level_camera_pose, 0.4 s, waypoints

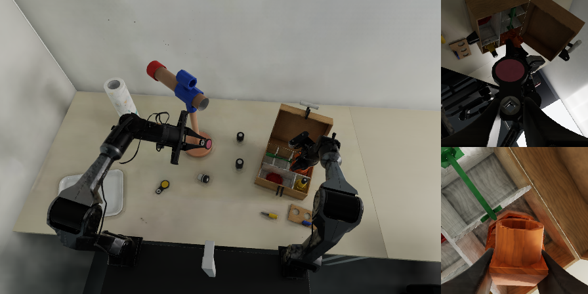R 338 915 437, -1 98 21, 85 -10 52, 36. L -60 697 401, 86 50 7, 21 -47 86, 19. Camera 1021, 1 88 48, 100 -1 0
R584729359499598521585490552036 L485674350586550507521453586019

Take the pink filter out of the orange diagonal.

R584730358499598522585490552000 L485674350586550507520453586000
